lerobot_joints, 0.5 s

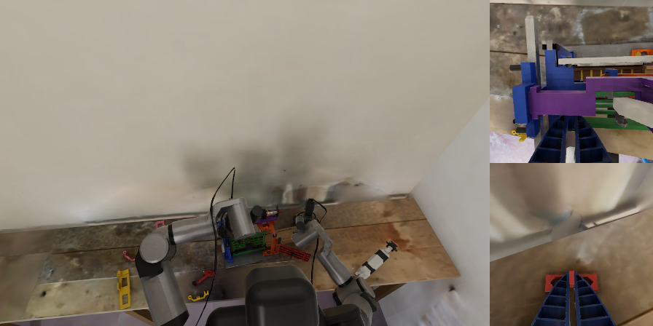R joints -31 -32 17 -102 -6 82 -42, 534 -290 33, 66 -24 -71, -34 -94 0, 4. L joints -111 50 -75 -102 95 96 8, 392 82 218, 25 14 -96, 11 -99 -12, 8. Camera -65 41 1203, 65 -4 -76, -9 -100 -3
{"right_j1.pos": -30.9, "right_j2.pos": -32.2, "right_j3.pos": 17.1, "right_j4.pos": -102.5, "right_j5.pos": -5.7, "right_j6.pos": 81.7, "right_j7.pos": -41.9, "right_grip.pos": 4, "left_j1.pos": -110.7, "left_j2.pos": 49.7, "left_j3.pos": -74.7, "left_j4.pos": -101.5, "left_j5.pos": 95.0, "left_j6.pos": 96.1, "left_j7.pos": 7.5, "left_grip.pos": 8}

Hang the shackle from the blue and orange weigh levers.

{"right_j1.pos": -30.9, "right_j2.pos": -32.2, "right_j3.pos": 17.1, "right_j4.pos": -102.5, "right_j5.pos": -5.7, "right_j6.pos": 81.7, "right_j7.pos": -41.9, "right_grip.pos": 0, "left_j1.pos": -108.8, "left_j2.pos": 60.6, "left_j3.pos": -73.9, "left_j4.pos": -108.9, "left_j5.pos": 97.4, "left_j6.pos": 85.6, "left_j7.pos": 8.4, "left_grip.pos": 0}
